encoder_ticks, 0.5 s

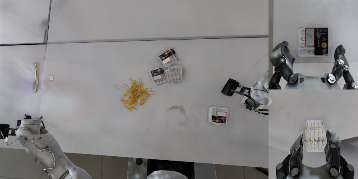R joints -4 -36 -20 -90 -19 -15 70, 374 -336 48, -8 -15 -99, 86 -50 0, 53. L joints 79 -71 -139 -67 75 37 -40, 211 780 35, 0 71 -71, 100 0 0, 107. Camera 302 27 916, 13 18 -98, 3 -98 -18
2007,1634,1815,1026,1829,1876,2847,53,2943,1239,469,1283,2903,2469,1594,107

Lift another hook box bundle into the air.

2041,1658,1825,986,1850,1874,2887,12,3009,1213,484,1125,2929,2489,1484,108
